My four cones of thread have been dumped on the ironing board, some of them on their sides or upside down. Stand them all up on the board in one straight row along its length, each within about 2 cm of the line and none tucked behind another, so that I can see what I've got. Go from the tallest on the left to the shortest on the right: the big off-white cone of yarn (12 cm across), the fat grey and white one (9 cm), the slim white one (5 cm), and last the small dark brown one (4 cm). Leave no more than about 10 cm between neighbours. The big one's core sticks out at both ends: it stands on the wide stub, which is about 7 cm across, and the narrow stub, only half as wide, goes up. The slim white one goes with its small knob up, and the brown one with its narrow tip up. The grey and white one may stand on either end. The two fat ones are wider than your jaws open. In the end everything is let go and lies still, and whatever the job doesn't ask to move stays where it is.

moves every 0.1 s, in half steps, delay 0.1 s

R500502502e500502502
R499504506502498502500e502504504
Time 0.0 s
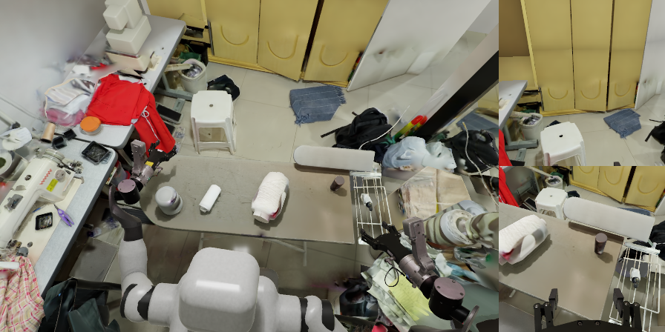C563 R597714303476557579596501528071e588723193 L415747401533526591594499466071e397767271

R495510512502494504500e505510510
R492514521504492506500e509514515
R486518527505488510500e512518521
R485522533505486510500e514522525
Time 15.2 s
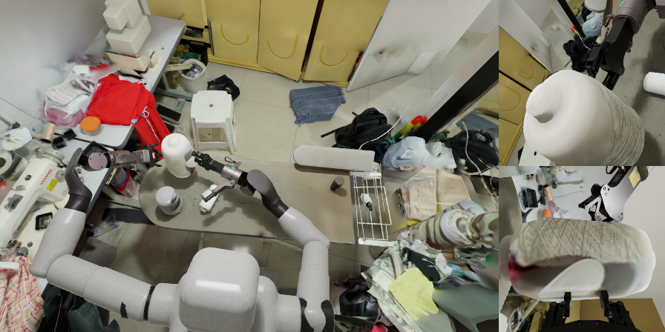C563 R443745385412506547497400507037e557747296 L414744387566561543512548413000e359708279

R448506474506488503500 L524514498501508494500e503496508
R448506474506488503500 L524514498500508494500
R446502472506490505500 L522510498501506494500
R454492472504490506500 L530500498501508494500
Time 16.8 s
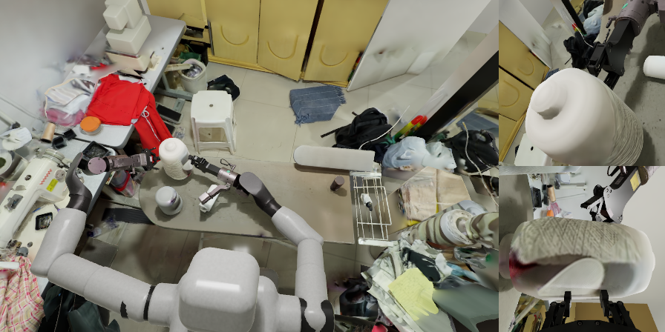C563 R439755387411504546496400502037e552747298 L408754389566561544514548413000e360708280

R529486506498502500500 L484488501
R536470499 L488476499
R522454474488502499500 L486460501
R504448450478502500500e541494491 L484452503
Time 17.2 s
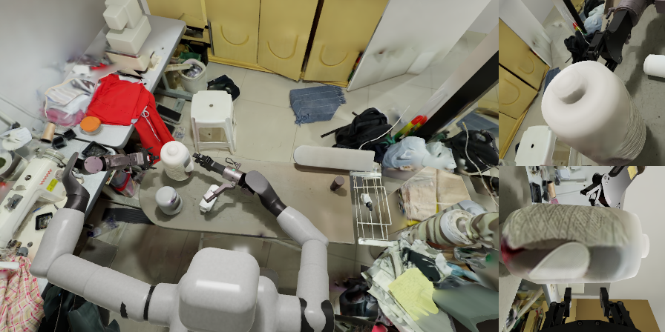C563 R445752387412506548495400505037e556746297 L406752388566561544515547413000e360708280

R486438429474500502508e533496491 L482446503
R484444427472500498508 L484444503
R480442431476500500505 L484448503
R483450439478500500500 L484454503
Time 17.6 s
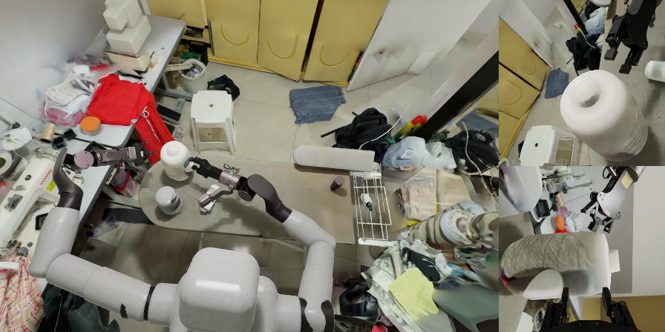C563 R443741374413517547495403525043e562745295 L403742388566561544515547413000e359706280

R491470465488500501500 L490472503
R497484488 L496488502
hold
hold
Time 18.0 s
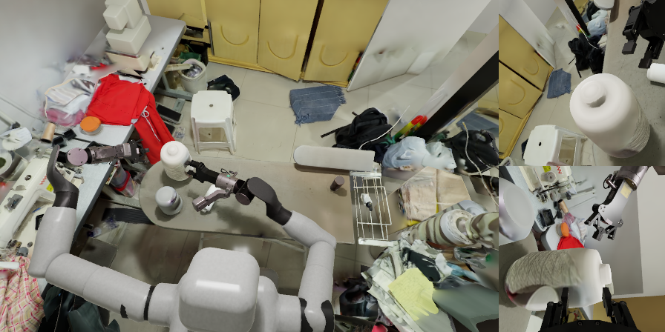C563 R441737368413520545495405532043e563745296 L401738389565561545515547413000e359706279

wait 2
L496502500500500504500e500498498
L480512500507498509500e495498484
L461526493515498517500e487496465
L446540482522498522500e482494447
L443546471524500526500e480492433
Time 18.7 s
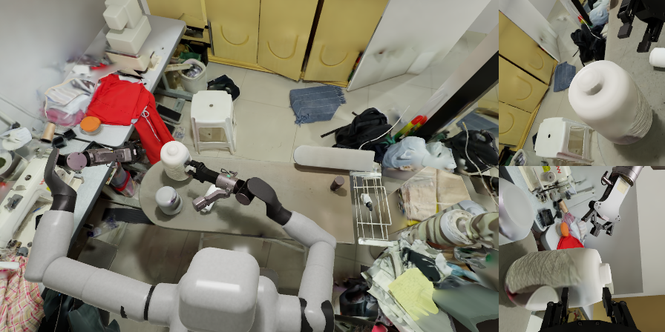C563 R441736368413520545495405532043e563745295 L395741389559562551512556418000e358705275

L450548454526506528500e482490423
L463546439528512524500e485488417
L479544421526516518500e491486410
L498542406521520512500e497484410
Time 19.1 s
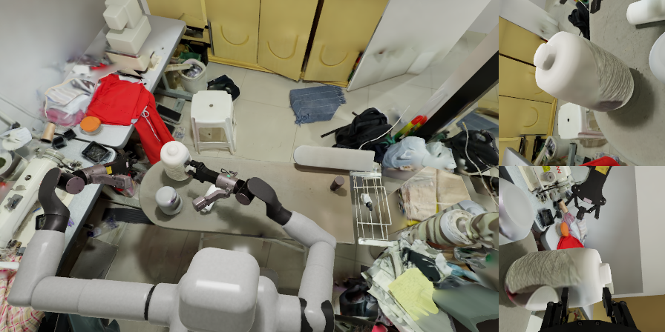C563 R441736368413520545495405532043e563745295 L386748380551560562495573432000e355703260

L518536396519522506500e501482412
L531530393516522501500e507482417
L539522394510522495500e510484427
L540516406505518492500e511486439
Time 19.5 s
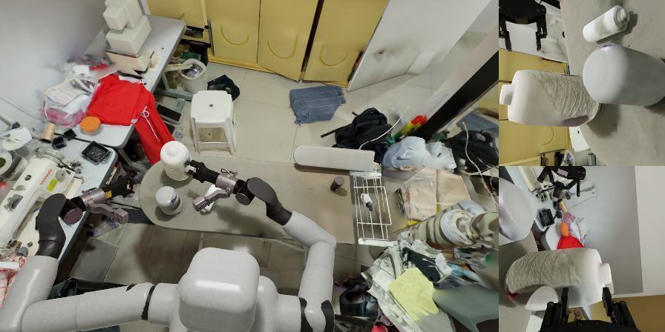C563 R441736368413520545495405532043e563745295 L390754360559553561482582446000e355699243

L534508429505512492500e510488455
L522506454502508496500e508492471
L508504479e503498488
L503502494
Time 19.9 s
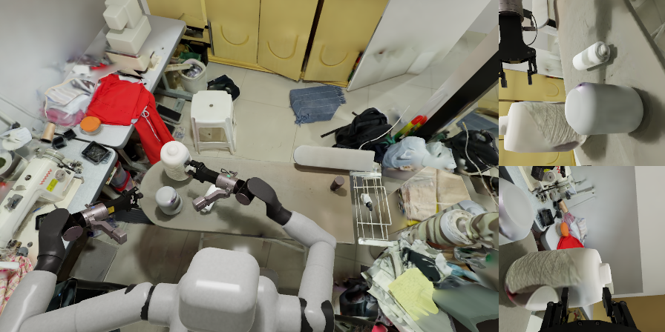C563 R441736368413520545495405532043e563745295 L396755348566549558481584450000e357698235

L502502496
L502502496
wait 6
R492524479494500500500e501508492
R478574426478500500500e506530471
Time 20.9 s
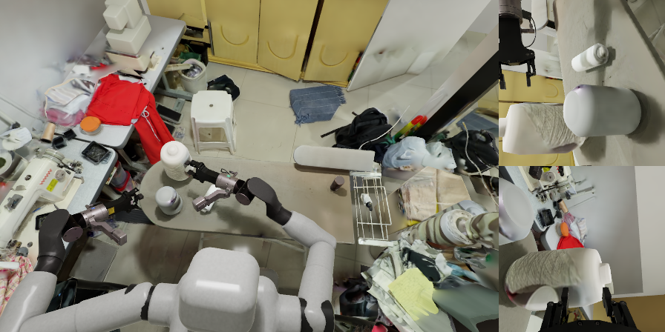C563 R441737368413520546495405532043e563746295 L396756347566549557481584450000e357698235

R466612378466498497500e506544455
R471594386470498498500e505538459
R485544441486498499500e504518480
R497512484
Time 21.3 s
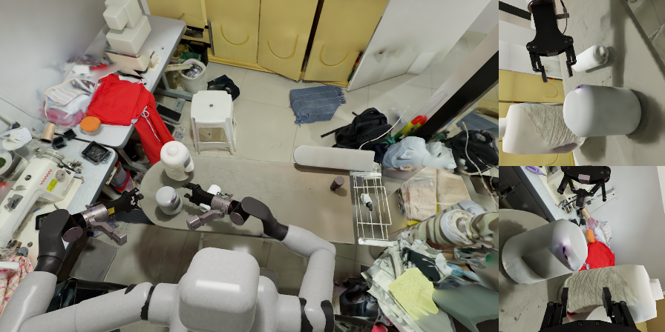C563 R436753350414529542495413549043e564752289 L396756347566549557481584450000e357698235

hold
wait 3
R496512498 L504512502
R494522497 L508524501
R492526497 L510526501
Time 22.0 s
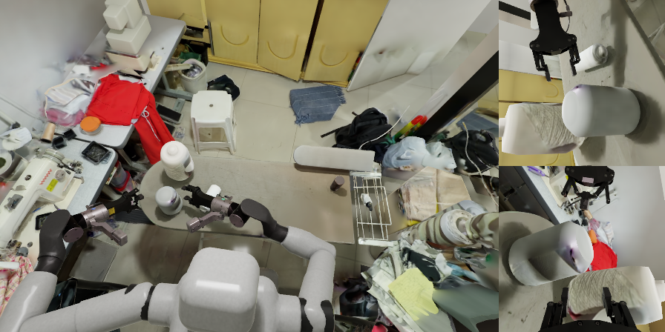C563 R436755349414529542495413549043e564753288 L396757347566549557481584450000e357698235

R490526497 L510524501
R490526497 L510526501
R490526497 L510526501
R490524497 L512526501
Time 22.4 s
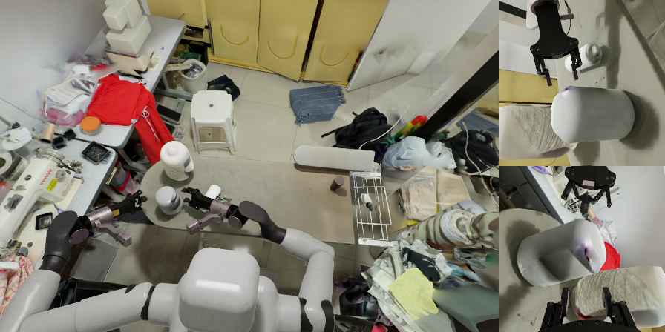C563 R435761349414529542494413549043e563754287 L398762347566549557481584450000e356698237

R490526497 L512528501
R490524497 L510526501
R486522495 L514524501
R482522496 L516524501
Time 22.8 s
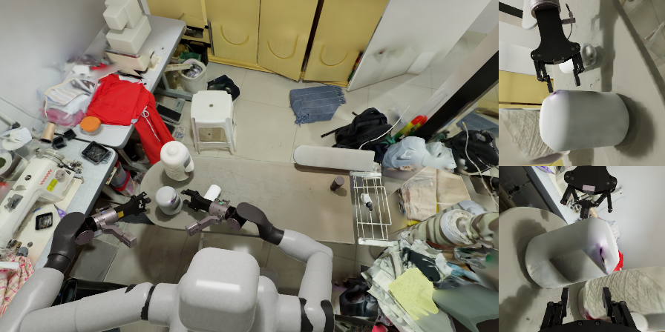C563 R433765349414529542494413549043e561755286 L400767347566549557481585450000e356699239

R486514495 L514518499
R484506497 L516510501
R478500498 L522504502
R477496492500498502500 L528500496500502496500
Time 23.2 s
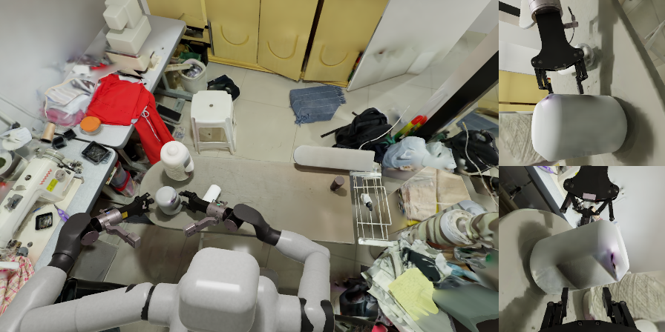C563 R430768348414529541494413549043e559756286 L403769347566549558481585450000e356699240

R481492488500496502500 L529496492500506494500
R487492489 L520498494500504496500
R483490483500494502500 L528494494500506496500
R478488478500492504500 L537492491500510494500
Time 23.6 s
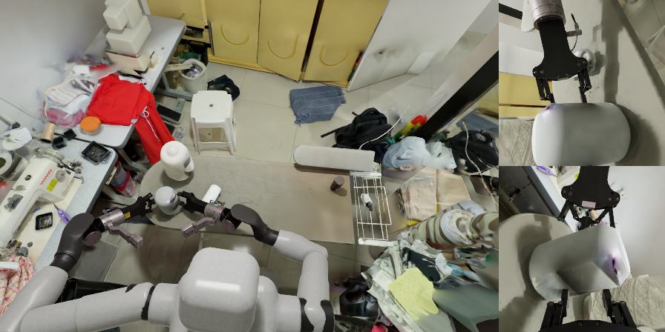C563 R428768348414529541495413549043e557756287 L405769347567548557482585450000e356699240

R478486478500492504500 L535490491501510494500
R480482478500494504500 L536486493501508494500
R480466478500492504500 L536470493500508494500
R480450478500492504500 L536454493500508494500
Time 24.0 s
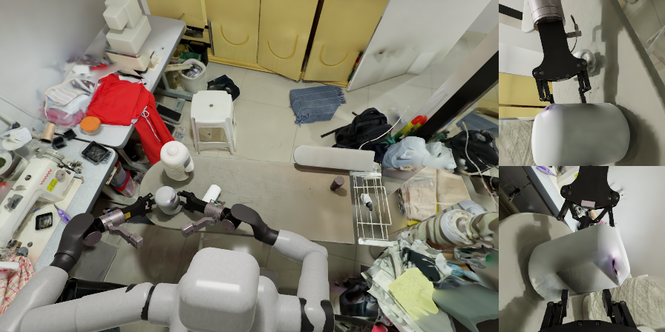C563 R428767348413529541494413549043e558756287 L406769347567548557482585450000e356699240

R487424483502492504500 L540428499504508496500
R493410487500492504500 L544412500504508496500
R497400490502492504500 L548402504504508496500
R499400490502492502500 L548402504504508498500
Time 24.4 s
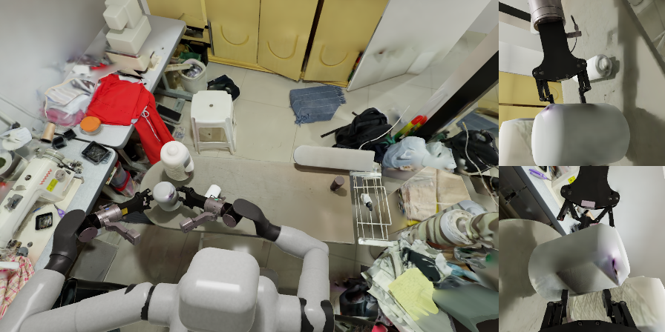C563 R430755349413529540494413550043e558753290 L407757348567548557483584449000e356698236

R499400490502492502500 L548400504506506498500
R499400492502492504500 L548400504506506498500
R499402492502490502500 L548402504504506498500
R501402492502490502500 L547402504504508498500
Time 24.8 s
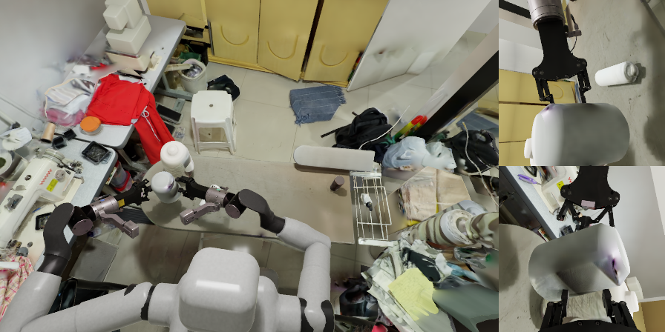C563 R433738352413529539493413550043e559747296 L410739350565548558483584449000e357698234

R501404492502492502500 L547402504504508498500
R501406492502492502500 L545404506504506498500
R510412501502492502500 L553412514504504500500
R521418508502490502500 L564418521
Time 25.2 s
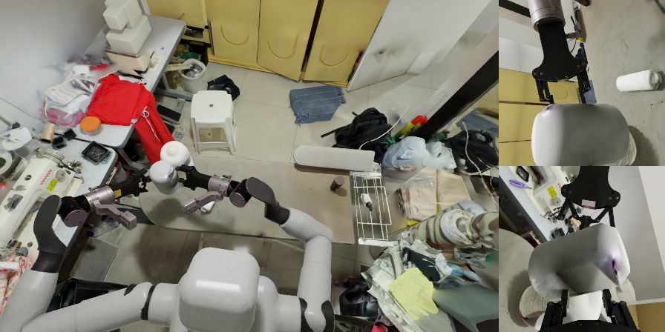C563 R437720355412529538492413549043e559739301 L414722353565548559484584449000e356699236

R510450499502492502500 L553450510504506498500
R493480489502494500500 L538478497504508498500
R484496479500494500500 L529494490502508498500
R484496479500494500500 L527494490502508498500
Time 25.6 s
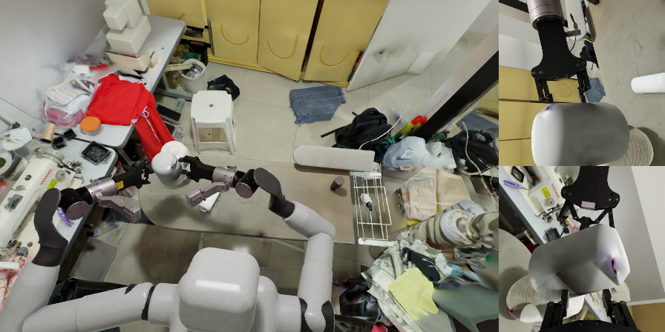C563 R441712358412529537492413548043e560735303 L418714356564548561484585450000e355700241

R484498479500494502500 L527494492502508498500
R484496479500492502500 L527494492500508498500
R484496477500492500500 L527494490500508498500
R484496477500494500500 L527494492502508498500
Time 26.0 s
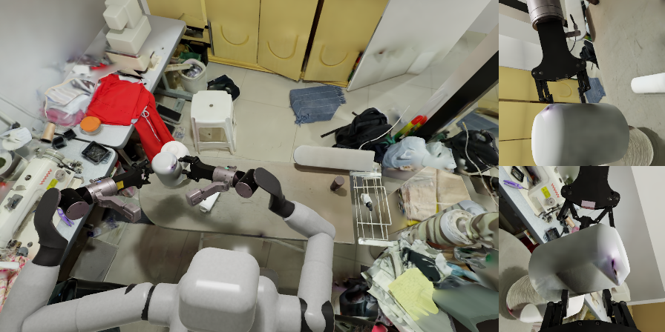C563 R441713358412529537492413548043e560735303 L418714356564548560484585450000e355700241

R484496479500494502500 L527494492502508498500
R484496477500494502500 L527494492502508498500
R484496477500492502500 L527496492502508498500
R484496477500492500500 L527496492502508498500
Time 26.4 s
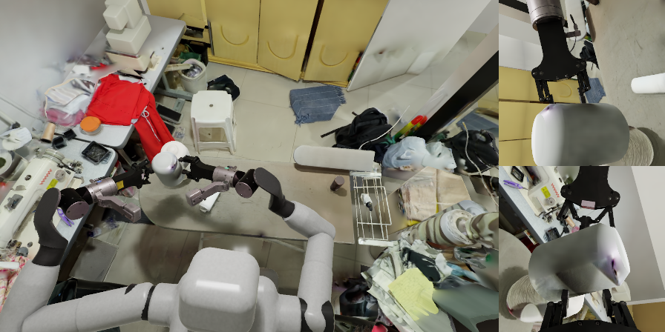C563 R441712358412529537492413549043e560735303 L418714356564548560484585450000e355700241

R484496477500494500500 L527496490502508498500
R484498477500494500500 L527496490500508498500
R482498477500492502500 L525496490500508498500
R482496477500492502500 L525496492502508498500
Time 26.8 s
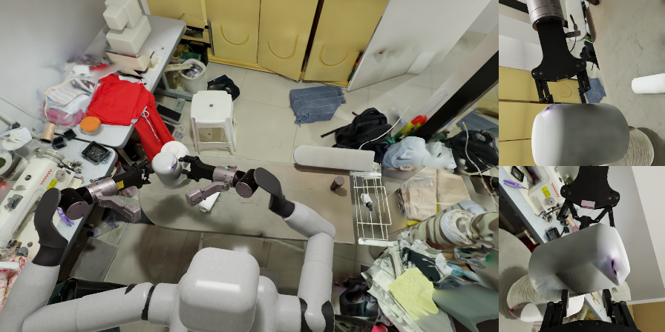C563 R441713358412529537492413549043e560735303 L418714356564548560484585450000e355700241

R484496477500492502500 L525494492502508498500
R484496477500494500500 L527496492502508498500
R484496477500494500500 L525496492500506498500
R493494485500492500500 L536492497500506498500
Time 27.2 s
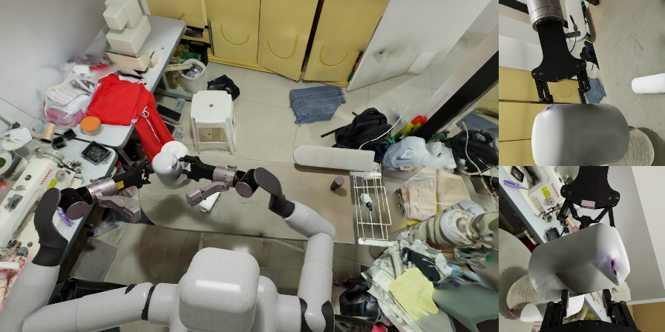C563 R441713358412529537492413549043e560735303 L418714356564548560484585450000e355700241

R501490490500490502500 L544490502500506498500
R508488495500492502500 L553486506502506498500
R508488497500492500500 L553486506502506500500
R508488497500490500500 L553486506502508498500
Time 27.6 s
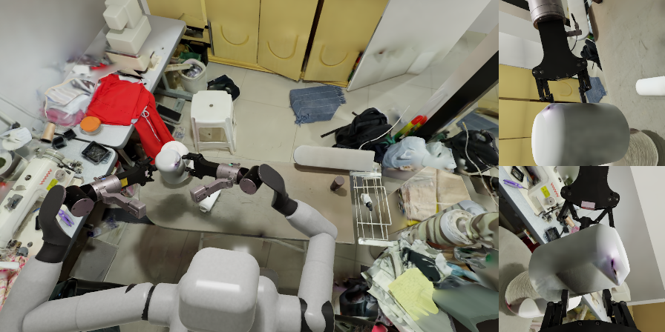C563 R444711361411529536492413549043e562735303 L422713358563548561485585449000e355700244

R506488496500492502500 L552486504502508498500
R506492496500492502500 L551490506502506498500
R506494498500492500500 L553492506502506500500
R508496497500492500500 L555494506502508500500
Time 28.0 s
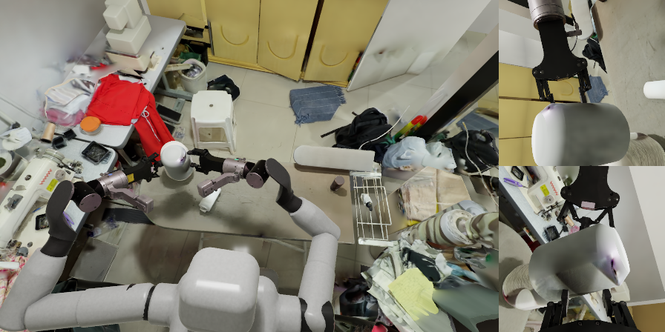C563 R449710364411529535491413549043e564733302 L426712362562548562486585449000e354701250

R508494497502490502500 L554494504502508498500
R508496497500490502500 L554494504500506498500
R506496498500492500500 L552496504500506498500
R497494490500492500500 L544494498502508498500
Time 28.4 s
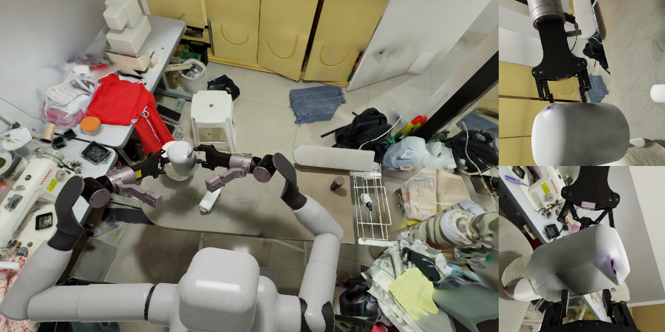C563 R454710368410529533490413549043e566733302 L431712365561548563486584448000e354702255

R497494490500492502500 L544494498502508498500
R501494494500492502500 L548494502502506498500
R504494496500492502500 L550494504502506498500
R504494496500490502500 L552494504502506500500
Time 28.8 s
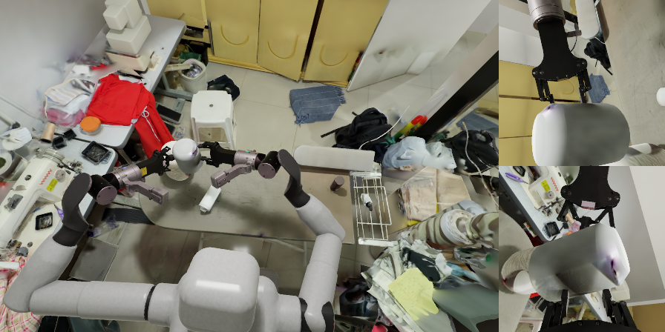C563 R457710371410529533490413549043e567732302 L435712367561548563487585448000e355702260

R504494498500490502500 L552494504500506500500
R504494498500490500500 L552494504500508498500
R495494490502492500500 L544494498502508498500
R495494488502492502500 L542496499502508498500
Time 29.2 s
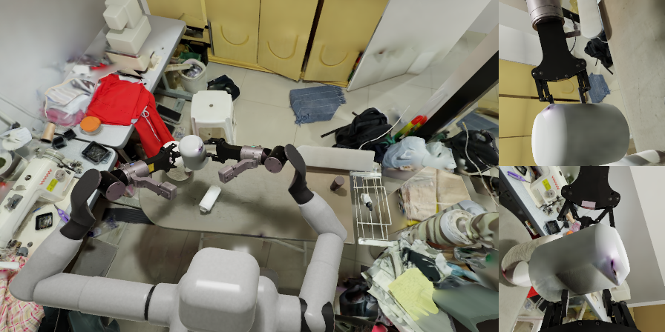C563 R462710374410529531489414549043e568731302 L440712370560549564487584448000e355703266

R499498492500490502500 L546500502502506498500
R502500496500490502500 L550502504
R502500496500492502500 L550502504
R502500496500492502500 L550502504500506498500
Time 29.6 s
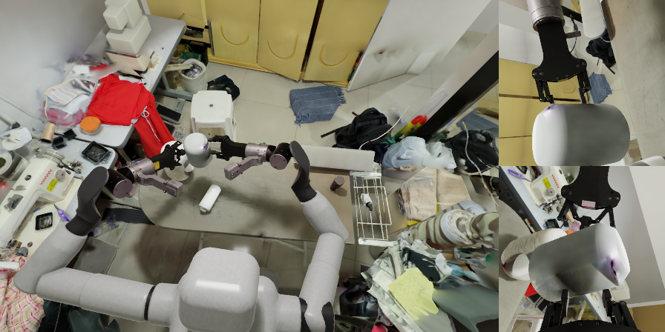C563 R466711377409529530489413549043e569730302 L444712373559548564487585448000e356703270

R502498498500490500500 L551502506
R493496491500490500500 L542500499
R489502487502490502500 L538506497500504498500
R489512489502490502500 L538514497
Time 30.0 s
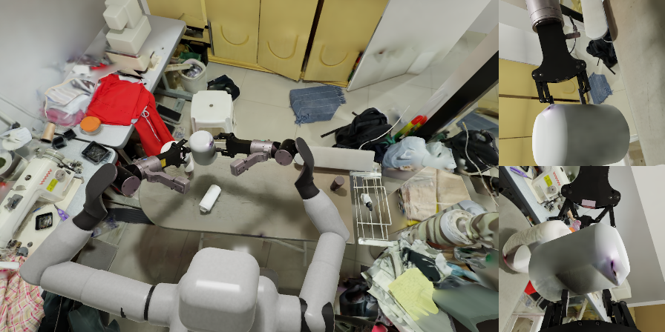C563 R470712380409529529488414549043e570730302 L448713376559549565488584448000e358704275

R491518491500490502500 L542520497
R491520491500490502500 L542522497502506498500
R493520493500490502500 L544522496500504498500
R491520491500490502500 L542520495
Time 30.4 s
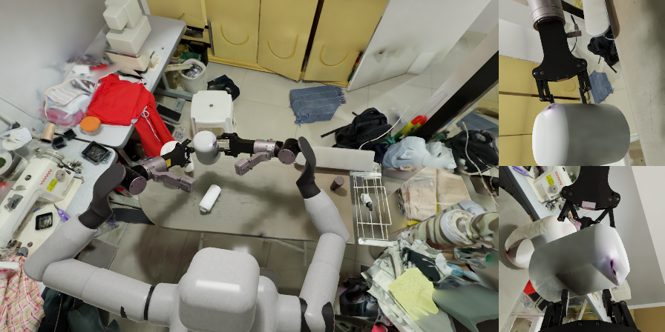C563 R472716382408528527488413548043e570730301 L450717378557548566489585448000e359704278

R487522487498492502500 L538522493500506498500
R483524485498492500500 L533528489
R481526484500490502500 L531528487
R479526484500490502500 L531528487500506498500
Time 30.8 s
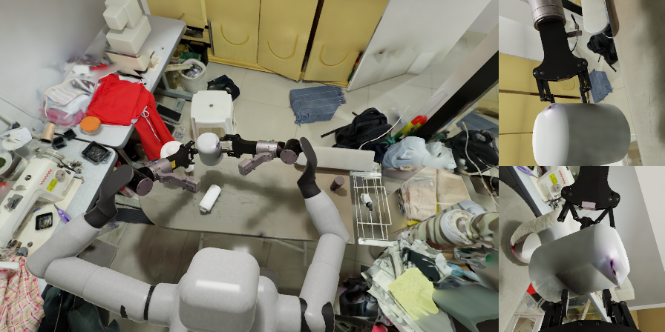C563 R474721384408529526487414549043e570732301 L452722379557548567490584447000e359705279

R479528486500492502500 L531528489
R479526486500492502500 L529528490500504498500
R477526484500490502500 L529528488
R477526484500490502500 L529528488
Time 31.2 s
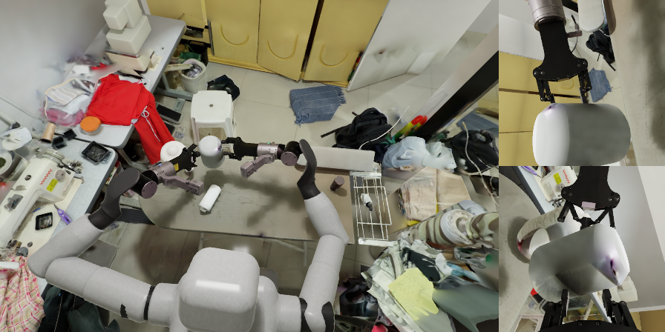C563 R475727384407529525486414549043e570733300 L453728379556548567491584447000e359706279

R477526484500492502500 L529526488500504498500
R477524484502492502500 L529526488
R475524484502490502500 L529526488
R475526484500490502500 L529526488500506498500
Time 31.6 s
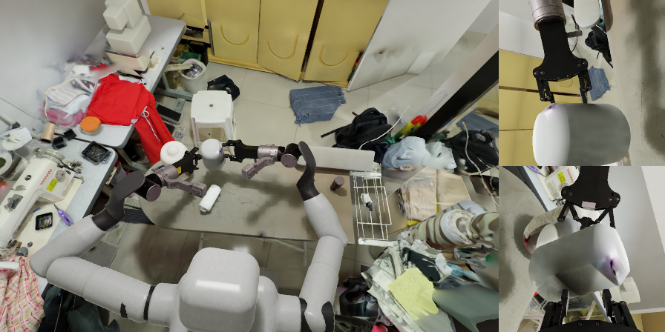C563 R476733385407529524486414548043e569735299 L454734380555548568492584447000e359707280

R475524484500492502500 L529526490
R477524484500492502500 L529526490500504498500
R475524484500490502500 L529526490
R475524484500490502500 L529526490
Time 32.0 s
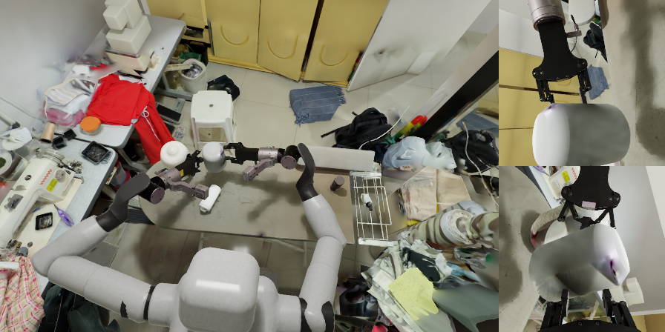C563 R476739385407529522485414548043e568736299 L455740380554549569492584447000e360708280

R475524486500490504500 L529524490500504496500
R473524486500492504500 L529524490
R473524484500492502500 L527524490
R475522484500490502500 L529526490500504498500
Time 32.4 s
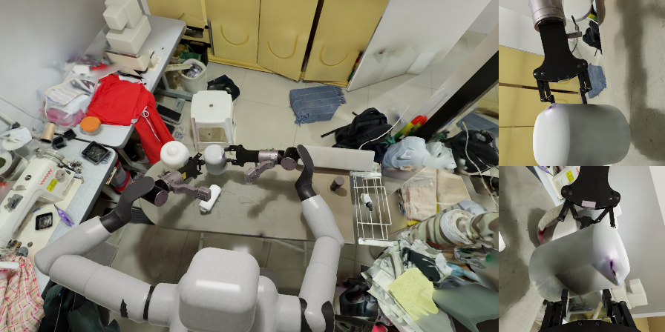C563 R477745386407529521484414548043e567737299 L455746380553549569493584446000e360710281

R475522484502490504500 L529524492
R473522484502492504500 L527524492
R473522484500492502500 L527524492500504496500
R473522484500490502500 L529524492
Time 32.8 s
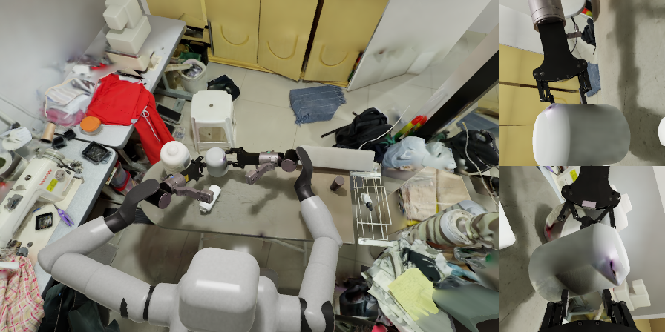C563 R478751387406529520484414548043e565738299 L456752380552549570493584446000e361711282

R471510484500490504500 L527512490500506496500
R471508484502492504500 L525510492
R473512486502492504500 L527514492502504496500
R473520484500490502500 L529522492
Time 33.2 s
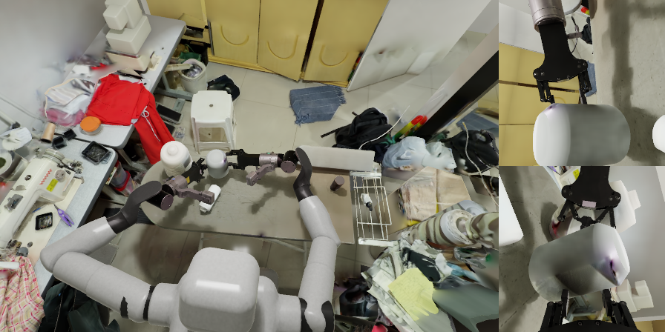C563 R478756387406529519483414548043e564739299 L456757380552549570494584446000e362712283

R473522486500490502500 L529524492
R473520486502492502500 L530522494500504496500
R471516486502492504500 L529518492
R471518484502490504500 L529518492
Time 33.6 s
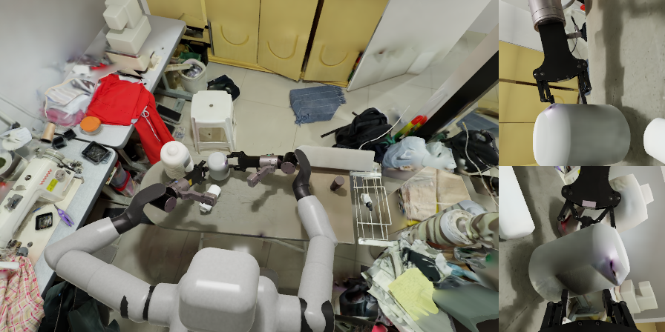C563 R478762388406529517482414548043e562739300 L457763381551549571495584445000e362714284

R471520484502492504500 L527520492502504498500
R471510484502492502500 L527512492
R468506483500492502500 L527508492500506496500
R469506485500492504500 L525506492500506496500
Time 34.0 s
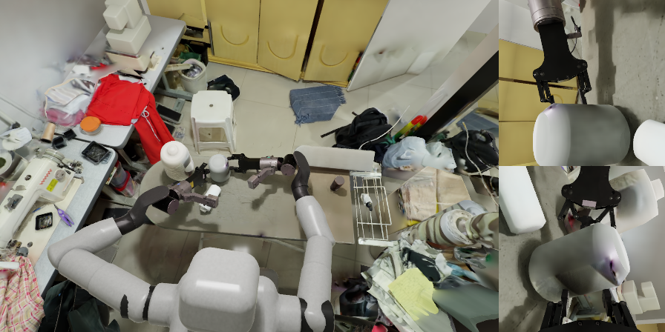C563 R479767388406529517482414548043e560740301 L458768381550549571495584445000e363716285

R479502488500494502500 L516504495502502498500
R489502493500498500500 L504506498500500500500
R492502495 L502506498
R502502498 L494506497498500500500
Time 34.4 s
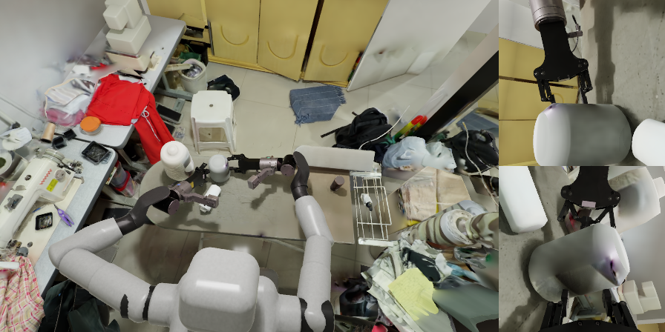C563 R479768388406528517483414548043e559740301 L457769381550549572495584446000e363716285

R510504503500500498500 L484508497498498502500
R529486508 L484492497
R545468512500500496500 L490474497
R561444507505500486500 L492452501
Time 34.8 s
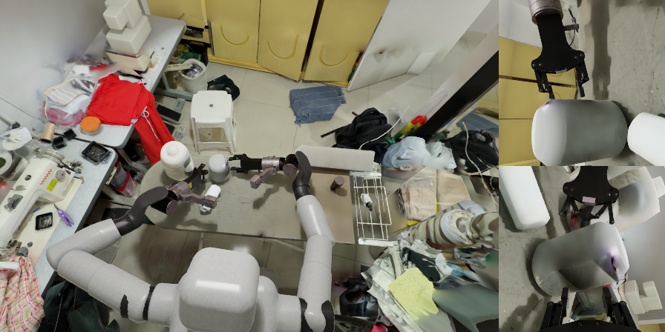C563 R482767388406530516482415549043e561738301 L455768380549550571495583445000e362715284

R568430498510500475500 L490444501
R574420492513500469527 L488438501500498500540
R573420490513500467527 L490436501500500500540
R573416488513498467519 L490434501502500500540
